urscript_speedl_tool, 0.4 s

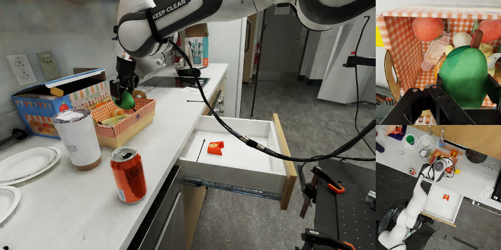R -248 225 658, -33 93 16, -37 3 -93, 59. Camera 543, -2 46 89, 100 4 0

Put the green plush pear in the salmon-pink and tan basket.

speedl(in_tool([0.010, 0.003, 0.023, 0.00, 0.00, 0.00]), a=5)
rq_move(201)
